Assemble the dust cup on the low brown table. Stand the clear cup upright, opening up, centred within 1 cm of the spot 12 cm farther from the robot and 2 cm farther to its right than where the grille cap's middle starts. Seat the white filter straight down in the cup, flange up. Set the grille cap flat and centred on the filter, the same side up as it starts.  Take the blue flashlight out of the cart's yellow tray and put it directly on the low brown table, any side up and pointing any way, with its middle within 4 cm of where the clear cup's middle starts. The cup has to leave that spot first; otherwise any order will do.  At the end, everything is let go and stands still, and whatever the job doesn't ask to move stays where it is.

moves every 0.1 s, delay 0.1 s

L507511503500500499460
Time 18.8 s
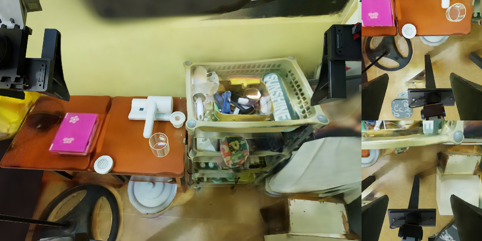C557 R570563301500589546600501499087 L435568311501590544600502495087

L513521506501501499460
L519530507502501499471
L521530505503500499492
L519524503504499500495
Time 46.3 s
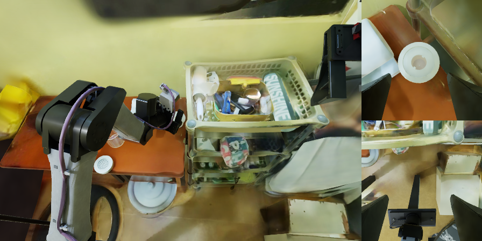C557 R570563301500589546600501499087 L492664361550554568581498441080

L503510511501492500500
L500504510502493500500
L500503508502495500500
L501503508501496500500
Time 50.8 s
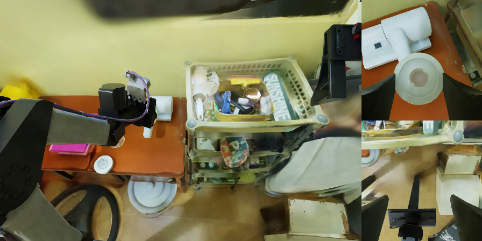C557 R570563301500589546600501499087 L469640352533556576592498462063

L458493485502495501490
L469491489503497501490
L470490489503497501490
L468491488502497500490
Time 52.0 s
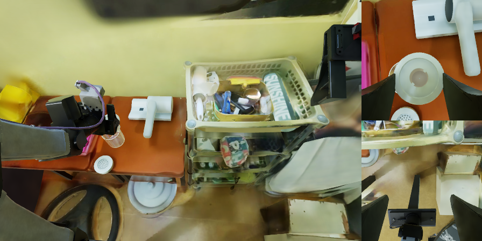C557 R570563301500589546600501499087 L433641345513558581599498486063

L488508489501501500490
L491513488499501500490
L494515487498501499490
L495513489
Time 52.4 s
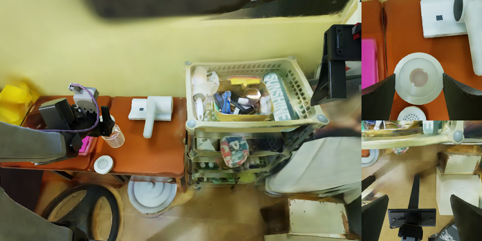C557 R570563301500589546600501499087 L429642345511556582599499488063

L496511489499501499490
L496510489
L496511489
L496510489499501500490
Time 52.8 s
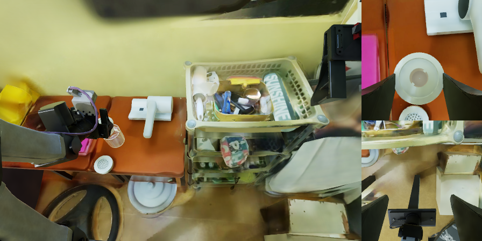C557 R570563301500589546600501499087 L426644344510556582599499489063

L499508489
L501506490
L501505491
L501505491
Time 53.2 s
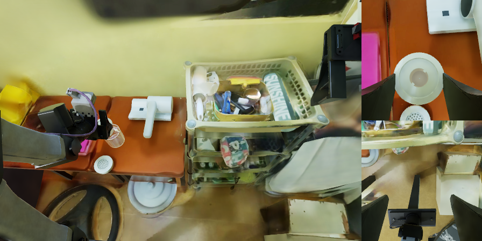C557 R570563301500589546600501499087 L426646344509556582599499490063

L501504491
L501504491
L501503493
L501502494
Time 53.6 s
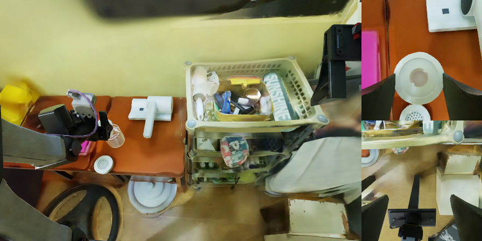C557 R570563301500589546600501499087 L426646343509557582599499490063

L501502494
L501502494
L501502494
L501501496
L500499498
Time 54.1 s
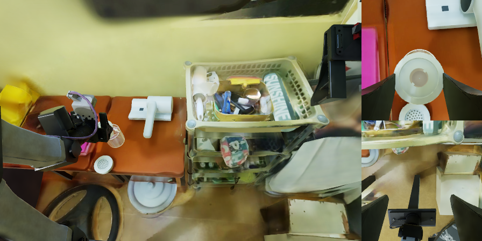C557 R570563301500589546600501499087 L426647342510557581599499489063

L500498500
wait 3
L500498500
hold
hold
L500498500
hold
L500498500
L499497501
L499497501
L501500507502500500490
L502501512
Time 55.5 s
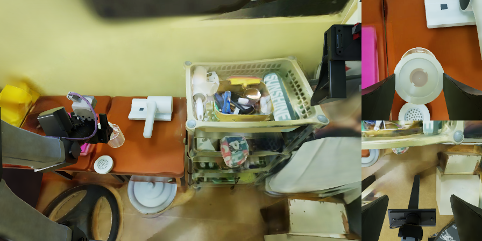C557 R570563301500589546600501499087 L426647341510557582599499488063

L503505512502500499490
L503509511502500499490
L502507512503500499490
L503508510503500498490
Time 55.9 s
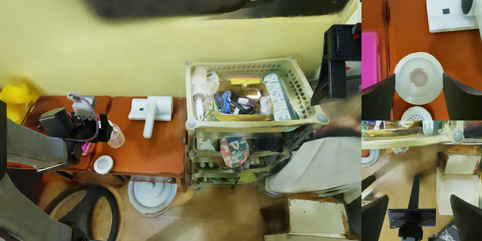C557 R570563301500589546600501499087 L425648343510554584599500488063

L504508508502500498490
L505509506502500497490
L505511504502500497490
L505511502501500497490
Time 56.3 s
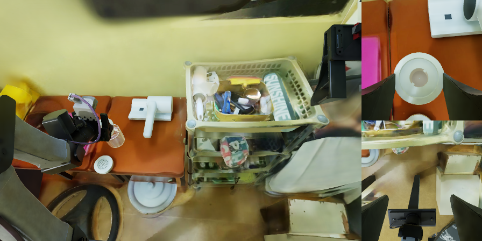C557 R570563301500589546600501499087 L425649346509549586599501489063

L506511498498500497490
L506509498497500497490
L505507499498500497490
L505507499498500498490
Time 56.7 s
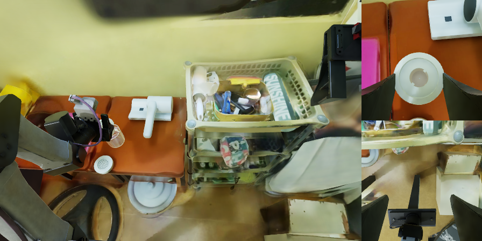C557 R570563301500589546600501499087 L425650346510548587599501489063

L505507498498500498490
L505507498498500498490
L505507498498500498490
L505507499498500498490
L504507499498500498490
L504506499
L504504500
L504504500
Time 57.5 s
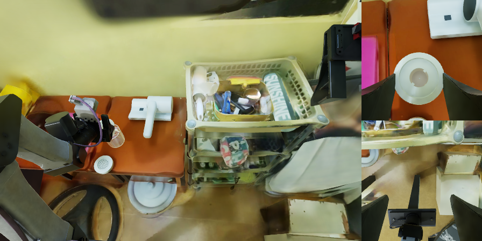C557 R570563301500589546600501499087 L425651346510549587599500489063

L504504500
L504504500
L504504500
L503503500
L501502500
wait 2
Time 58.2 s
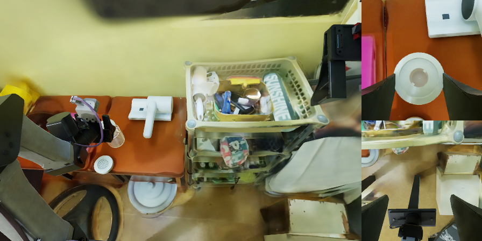C557 R570563301500589546600501499087 L426652346511549586599499489063

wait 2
L500506501
L500510501
L500512501
L500508502
L499505503
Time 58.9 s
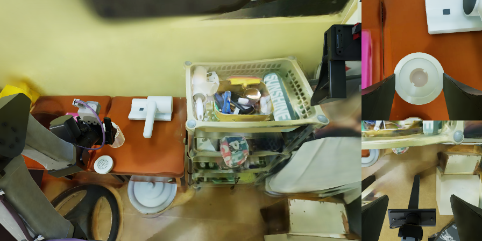C557 R570563301500589546600501499087 L426655345511550586599498489063

L499505504
L499506504
L499506504
L499502505
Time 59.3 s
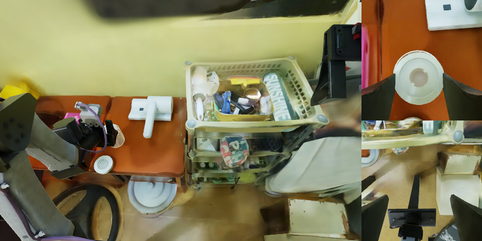C557 R570563301500589546600501499087 L427659345511551586599498489063

L498499506
L498497506
L498496507
L498496507
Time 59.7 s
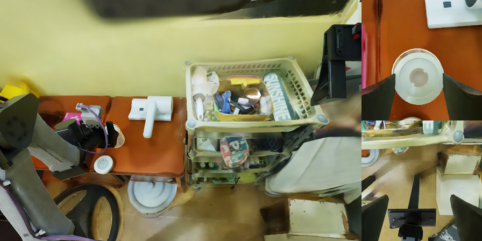C557 R570563301500589546600501499087 L427660345511551585599498489063

L498495507
L498495507
L498496506
L498495507
L498496507
L498496507
L498496506
L498495507
L498495506
L498495507
L498495506
L498495506
L498495507
L498495507
L498495507
L498495506
L498495507
L498496506
L498496506
L498496506
L498496506
L498496506
L498496506
L498496506
L499497504
L499498502
hold
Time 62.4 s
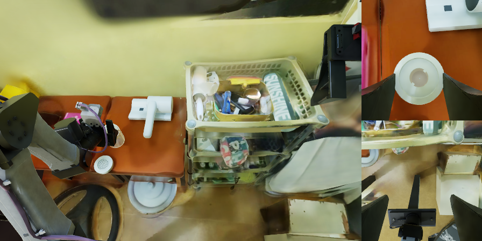C557 R570563301500589546600501499087 L426659346511550586599498488063

hold
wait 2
L499499501500500500525
L499499501500500500525
L500499500499500500518
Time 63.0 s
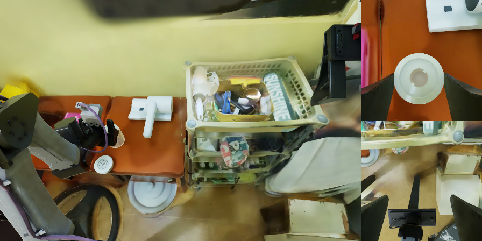C557 R570563301500589546600501499087 L426659346511549586599498488077

hold
hold
hold
L499487499
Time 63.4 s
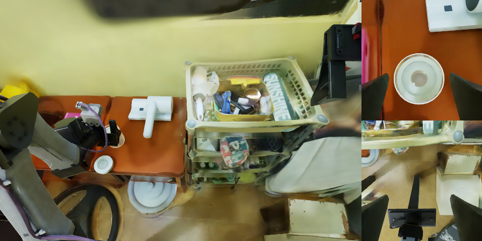C557 R570563301500589546600501499087 L426659346511550586599498488086

L499475499
L495463491499498502500
L491459481496496503500
L489482468492494503500
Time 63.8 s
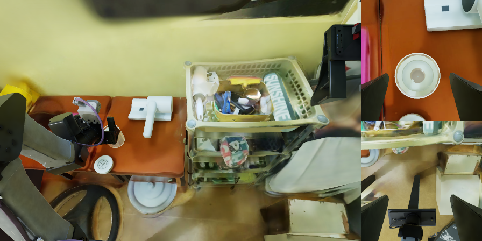C557 R570563301500589546600501499087 L427653344512554583599496489086

L485503463490492504500
L484520460487492504500
L485526458486492504500
L485523463489492504500
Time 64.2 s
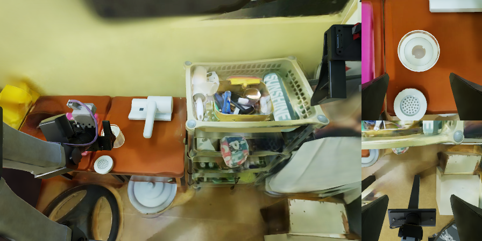C557 R570563301500589546600501499087 L425654334507564577600496495086

L485522465490493504500
L488518472491494503500
L491521475492496503500
L493523477493497502500
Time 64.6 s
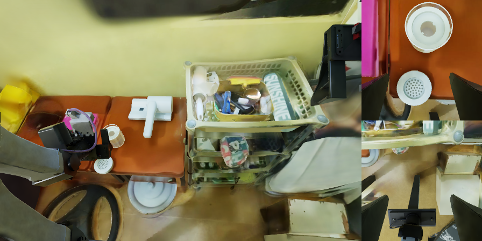C557 R570563301500589546600501499087 L421658327501570572600498501086

L494526476492497501500
L495524478493497501500
L496519481494498502500
L496518482495498502500
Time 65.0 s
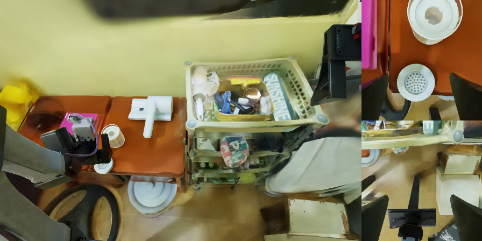C557 R570563301500589546600501499087 L420663324500572569600498503086

L496517482495498501500
L496517481494498501500
L497516481494498501500
L497514483495498501500
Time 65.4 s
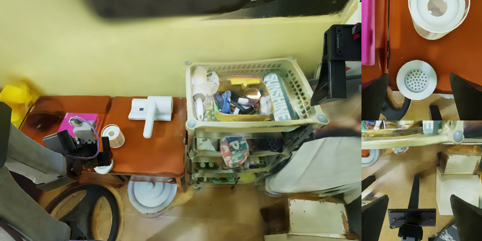C557 R570563301500589546600501499087 L420666322499574567600498504086

L497512485496498501500
L498510485496498501500
L498508486497498501500
L498508486497499501500
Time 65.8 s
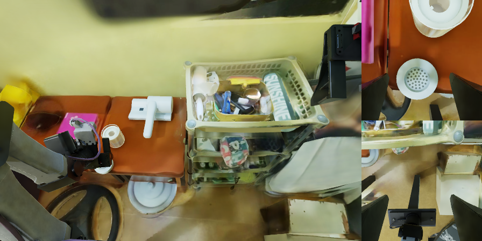C557 R570563301500589546600501499087 L420668321498574567600498504086

L498508486496499501500
L499508486496499500500
L499508486496499501500
L499508486496499501500
L499508486496499500500
L499508486496499500500
L499508486496499500500
L499508486496499500500
L499508486496499500500
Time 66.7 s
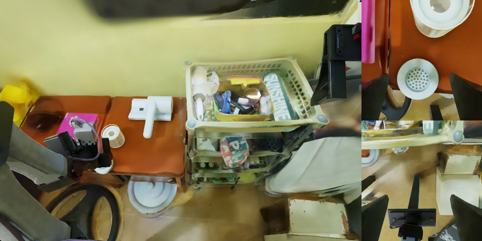C557 R570563301500589546600501499087 L419668321498574567600499505086

L500507488497499500500
L500505492
L500503496
L499501499
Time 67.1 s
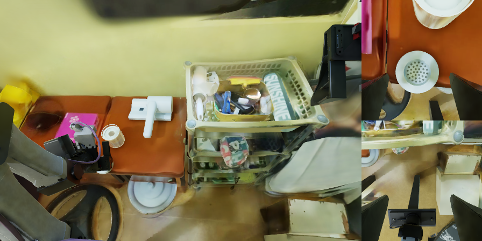C557 R570563301500589546600501499087 L419669318498576565600498505086

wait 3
L498508500
L498514500502500501500
L498515498
L499513498501500500500
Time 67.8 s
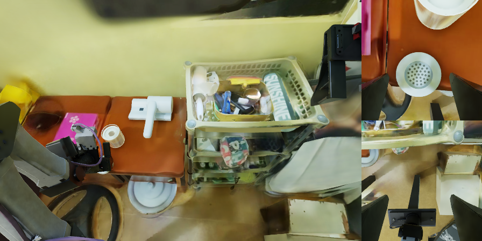C557 R570563301500589546600501499087 L419672318497575566600499506086

L500510500
L501510500502500500500
L500509500
L501507500
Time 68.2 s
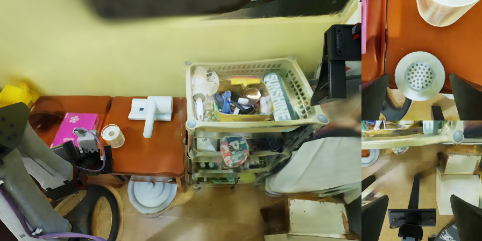C557 R570563301500589546600501499087 L418676318496574567600500506086

L501506500501500499500
L500506502
L500504501
L501502502
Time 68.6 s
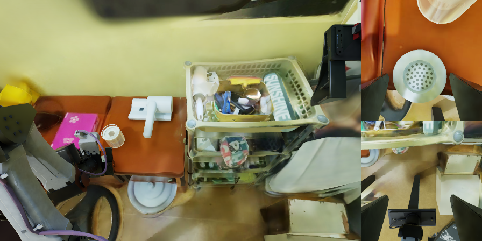C557 R570563301500589546600501499087 L419679317496574567600500506086

L500498504
L500498504
L500498504
L500498504
L500498505
L500499504
L500499504
L500499504
L501499504
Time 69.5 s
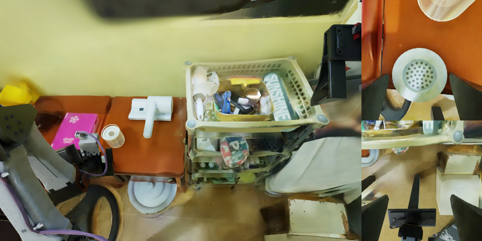C557 R570563301500589546600501499087 L418679317496574567600500506086

L501499504
L501499504
L501499504
L501499504
L501499504
L500499504
L500499503
L500499502
hold
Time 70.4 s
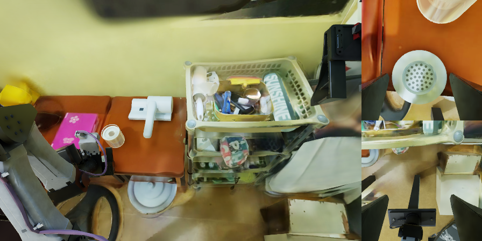C557 R570563301500589546600501499087 L419679318496574568600500506086

hold
L500499501501500500468
L500499501501500500468
L500500500501500500481
L501501499500500499482
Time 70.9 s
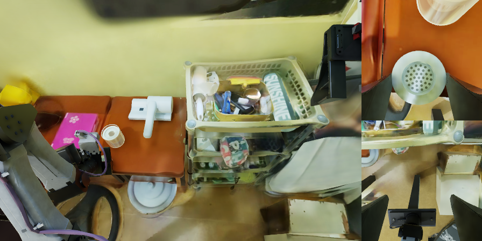C557 R570563301500589546600501499087 L418679319496573569600500506073

L501501498500500499482
L500487498
L500474498
L499452500
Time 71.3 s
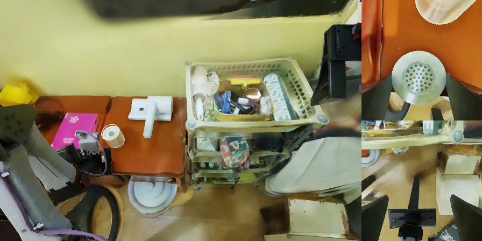C557 R570563301500589546600501499087 L419678318497574567600499506073

L498436505503500501490
L500430517504500502490
L504432527504500502490
L506450540504499503490
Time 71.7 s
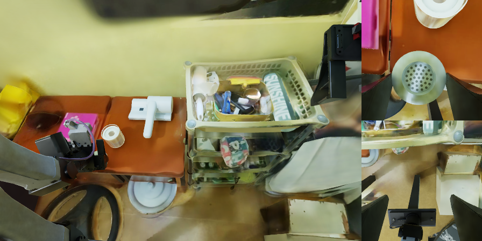C557 R570563301500589546600501499087 L420661318499576565600497505073

L505464548505498504490
L505479542502497503490
L503489528499496502490
L502500521498496502490
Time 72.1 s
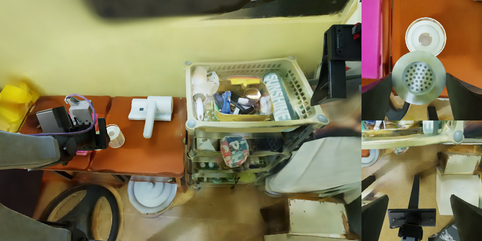C557 R570563301500589546600501499087 L423650332499573568600498503073

L501506518498496502490
L502508516498497502490
L501506515499497502490
L500502515501498502490
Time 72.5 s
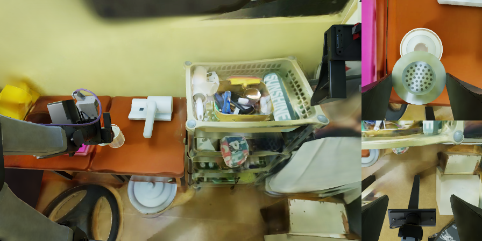C557 R570563301500589546600501499087 L425653337499576565600497504073

L499500514501498502490
L499500513
L500500513
L500501512
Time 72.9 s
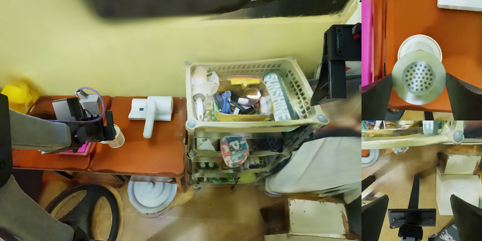C557 R570563301500589546600501499087 L426654340499576565600497505073

L500500511
L499499509501498502490
L498497507501499502490
L498496506501499503490
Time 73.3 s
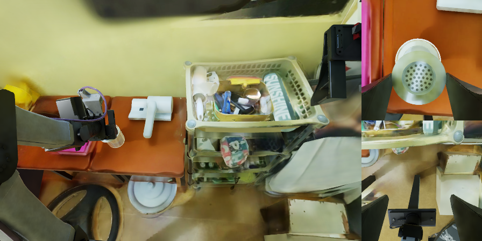C557 R570563301500589546600501499087 L426656341499576565600497505073

L498496506501499503490
L498496506501499502490
L498496506
L498496505
L498497504
L498497504
L498497504501498503490
L498497504501498503490
L498497504
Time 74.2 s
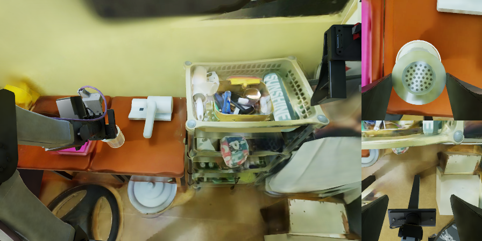C557 R570563301500589546600501499087 L426655342499576565600497505073

L498498503
L498498503
L499498503
L499498503
L499498503
L499498503
L499498503
L498498503
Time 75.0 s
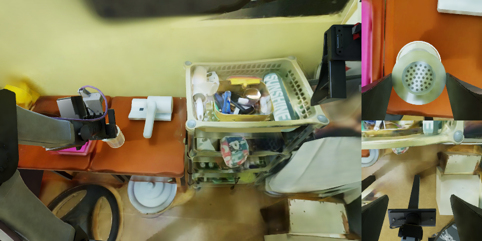C557 R570563301500589546600501499087 L426655342498576566600498505073

L498498503
L498498503
L499498503
L500498502
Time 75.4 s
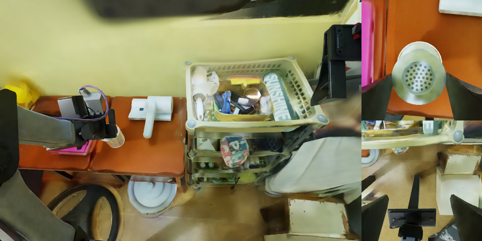C557 R570563301500589546600501499087 L426655342496575566600499506073

L500498502
L500498502
L500498502
L500501506
L500504509501501500490
L500505509
L501506506502501500490
L501506504
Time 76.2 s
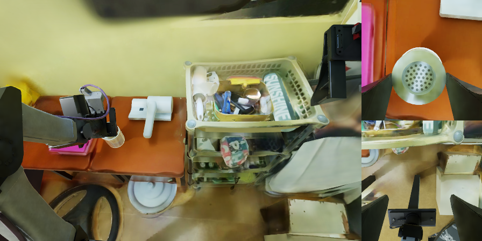C557 R570563301500589546600501499087 L425656345496575566600500506073

L501508502502500499490
L502510499501500499490
L502511496
L502510493
